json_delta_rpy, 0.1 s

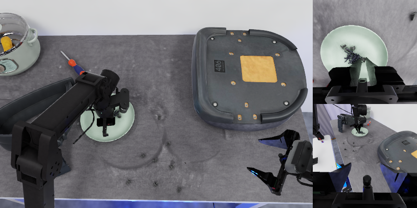R 228 -274 183, 42 71 -57, 86 -50 1, 87. L 398 177 34, 0 0 -100, -100 -9 0, 13. Camera 11 -17 850, 49 3 -87, 2 -100 -2

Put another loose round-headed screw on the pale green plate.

{"left": {"position": {"x": -0.2, "y": -1.1, "z": 0.4}, "rotation": {"roll": -0.2, "pitch": 0.1, "yaw": 0.0}, "grip": 0.00}}
